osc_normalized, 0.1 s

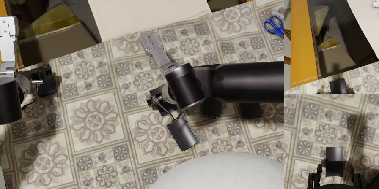R 413 -72 51, 26 5 -96, 21 -98 1, 59. L 541 251 99, 56 -8 -82, -14 -99 0, 69. Camera 110 61 1080, 30 -7 -95, -23 -97 0

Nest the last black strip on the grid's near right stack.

[-0.002, 0.001, -0.007, -0.001, 0.003, 0.000, -0.73, 0.000, 0.000, 0.000, 0.000, 0.000, 0.000, -0.98]
